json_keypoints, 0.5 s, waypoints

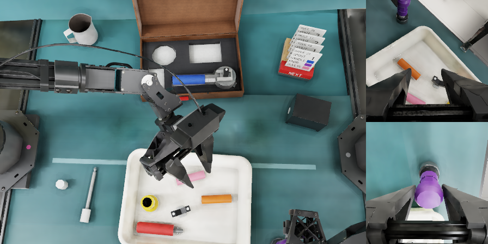R -209 -217 81, 2 -2 -100, -99 10 -2, 37. L -74 -26 177, -66 -46 -60, -68 70 22, 41. Camera -159 -11 792, 30 3 -95, 2 -100 -2
{"right": {"points": [-211.4, -214.2, 200.8, -181.0, -219.7, 81.4, -237.4, -213.8, 80.3]}, "left": {"points": [4.5, 28.5, 248.9, -94.9, -5.0, 183.3, -53.6, -47.3, 170.2]}}

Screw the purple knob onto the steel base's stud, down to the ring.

{"right": {"points": [-204.3, -213.9, 195.1, -202.4, -226.8, 75.4, -209.9, -208.3, 74.9]}, "left": {"points": [4.5, 28.3, 249.0, -94.9, -5.0, 183.4, -53.6, -47.3, 170.2]}}
